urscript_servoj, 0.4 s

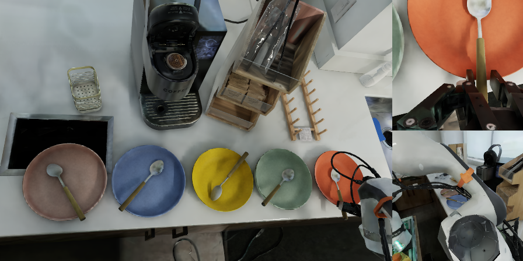R joints -46 18 -10 -123 37 154 109, 365 -512 51, 33 -10 -94, -28 -96 1, 27. Camera 300 201 864, 36 -27 -89, -10 -96 25
servoj([-0.8079, 0.3078, -0.1704, -2.1513, 0.6466, 2.6842, 1.9058])
rq_move(176)

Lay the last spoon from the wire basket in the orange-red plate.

servoj([-0.7749, 0.2272, -0.2026, -2.1196, 0.5168, 2.5930, 2.0450])
rq_move(81)
